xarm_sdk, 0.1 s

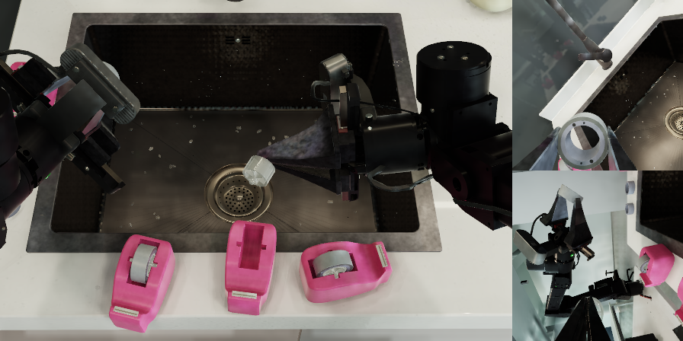R 300 -32 169, -2 99 -13, -10 -13 -99, 3. L 386 149 181, 88 -37 -31, -48 -63 -61, 42. Camera -22 -2 686, 51 -2 -86, -3 -100 1
right.set_servo_cartesian([300.0, -32.1, 168.9, -97.3, 5.8, 0.6])
right.set_gripper_position(32)
left.set_servo_cartesian([385.8, 149.4, 180.9, -116.7, -46.9, -92.8])
left.set_gripper_position(403)

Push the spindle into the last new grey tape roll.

right.set_servo_cartesian([300.0, -32.0, 168.8, -97.3, 5.8, 0.6])
right.set_gripper_position(0)
left.set_servo_cartesian([336.9, 110.6, 193.3, -97.9, -36.3, -118.5])
left.set_gripper_position(296)
